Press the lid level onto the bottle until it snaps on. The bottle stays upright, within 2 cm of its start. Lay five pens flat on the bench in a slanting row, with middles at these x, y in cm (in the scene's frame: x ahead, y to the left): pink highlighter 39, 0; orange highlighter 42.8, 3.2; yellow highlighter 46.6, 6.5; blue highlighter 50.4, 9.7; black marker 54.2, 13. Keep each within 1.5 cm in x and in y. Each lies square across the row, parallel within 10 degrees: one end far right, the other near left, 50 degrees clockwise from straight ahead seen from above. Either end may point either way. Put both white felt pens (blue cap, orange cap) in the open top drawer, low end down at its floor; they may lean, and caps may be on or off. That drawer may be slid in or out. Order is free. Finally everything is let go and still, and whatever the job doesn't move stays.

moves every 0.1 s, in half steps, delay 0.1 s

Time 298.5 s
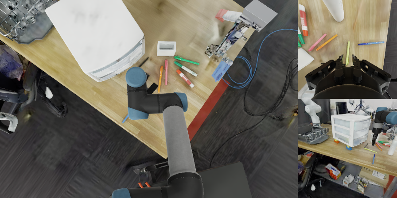C585 R484785290500600500432500427031

R495536503
R497518499
R499506498
R499506498
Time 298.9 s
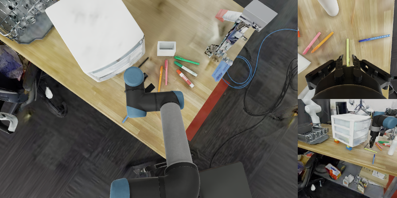C585 R482791291500600500428500431031

R499504498
R499504498
R499504498
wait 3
R500514500
R498526501
R498542501
R497550499
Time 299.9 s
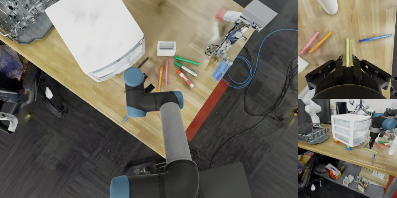C585 R482794291500600500428500431031

R499544498
R499534498
R502514499499500498469
R502506499499500498469
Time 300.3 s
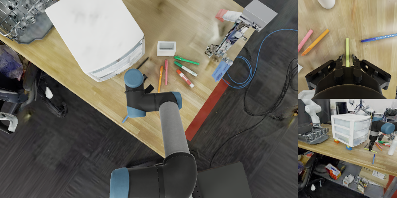C585 R482801291500600500428500431030

R500498500499500498470
R498498501500500500485
R500498500500500500490
R501498502500500500490
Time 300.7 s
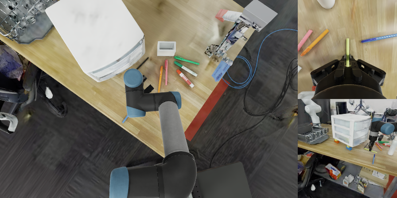C585 R482802291501600499428500431010

R501498502500500500490
R500480500500496500490
R501462497
R501456477500470500490
R502464458501448502490
R503476430501412502490
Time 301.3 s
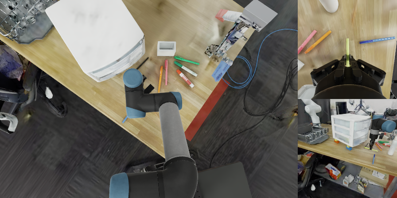C585 R482797289501600499435499424010

R500480418501398502490
R502486408501384502490
R502488408501384502490
R503492409501384502490
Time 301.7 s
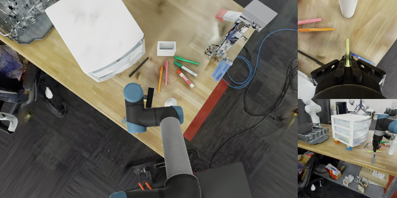C585 R482794273500600499494499400010

R502494408501384502490
R501502415503392501490
R501506419502398499490
R500522443502428499490
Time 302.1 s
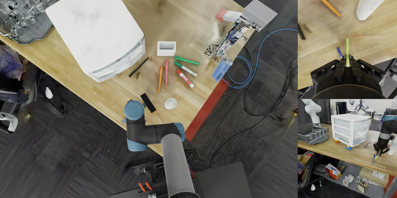C585 R483794257500600499561499421010

R501530461502450499490
R500534484500480500490
R499530494500490500490
R498518501
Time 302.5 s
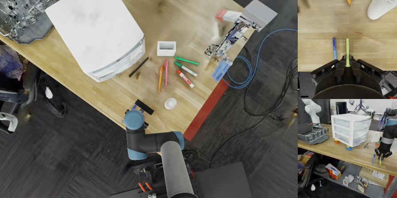C585 R483799250501600500581499442010

R500508500
hold
hold
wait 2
R500500500500500500515
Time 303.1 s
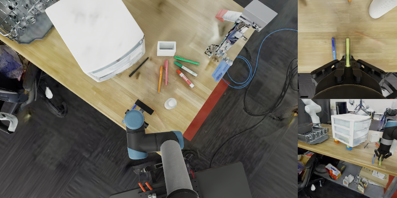C585 R483801250501600500581499442010

R498498501500500500515
R498482501502500499515
R499464503503498501507
R496454525516490500500
